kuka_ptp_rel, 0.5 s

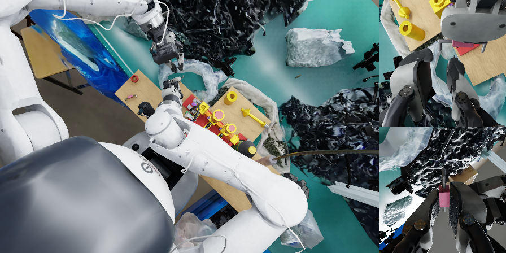R joints 9 -81 -10 -115 -69 -35 62, 360 152 297, 57 49 -66, 13 74 66, 10. L joints -41 -42 57 -88 71 -39 54, 404 174 312, -14 -76 -64, -84 43 -33, 13. Camera 241 -31 985, 6 6 -100, 69 -73 0

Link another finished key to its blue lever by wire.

R: PTP_REL {A1 0.39, A2 2.00, A3 0.46, A4 -1.17, A5 -0.03, A6 -0.46, A7 -1.80}
R: GRIP(0.0)
L: PTP_REL {A1 0.15, A2 0.59, A3 0.43, A4 0.04, A5 -0.33, A6 -0.22, A7 0.16}
L: GRIP(54.0)
